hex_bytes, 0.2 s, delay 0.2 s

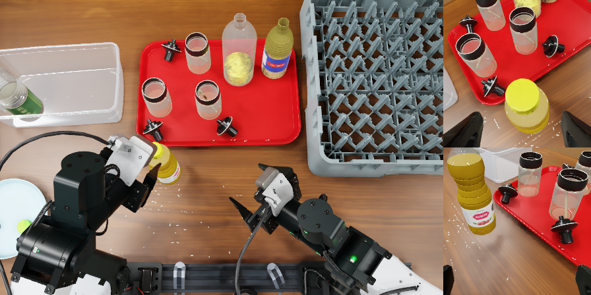R 44 744 163, -70 36 61, 66 0 75, 90. L -159 671 195, 33 63 70, 84 13 -52, 60. Camera 889, -2 95 31, 100 2 0

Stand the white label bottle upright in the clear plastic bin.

7DF8357CE7C57DB8250C48177F98067F78108095B8
